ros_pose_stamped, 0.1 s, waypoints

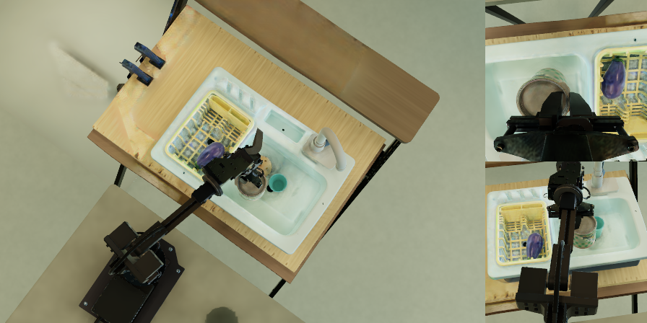R 273 -86 123, -1 0 -100, 16 99 0, 8. Camera 81 -193 1473, 16 9 -98, 53 -85 1
pose: {position: {x: 0.2734, y: -0.0857, z: 0.1230}, orientation: {x: -0.078, y: -0.997, z: 0.000, w: 0.003}}
gripper: {position: 0.0083}

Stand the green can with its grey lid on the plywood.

pose: {position: {x: 0.2728, y: -0.0852, z: 0.1283}, orientation: {x: -0.078, y: -0.997, z: -0.003, w: 0.002}}
gripper: {position: 0.0000}
